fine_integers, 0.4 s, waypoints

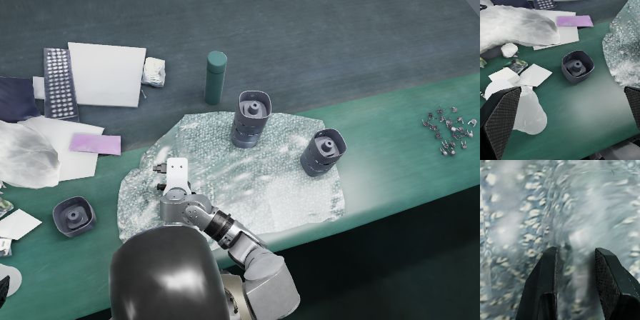R 328 -72 18, 60 -21 -78, -28 -96 4, 25. L 162 283 272, 76 -29 -58, -35 -94 0, 82. Camera 2 -4 865, 37 -26 -89, -32 -94 14
32781,-7236,1842,28154,-3801,9896,2454,16181,28261,27173,26158,-4679,13383,8220

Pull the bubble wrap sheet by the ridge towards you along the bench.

32654,-5799,1920,28532,-3409,10033,0,16186,28267,27182,26163,-4685,13388,8220
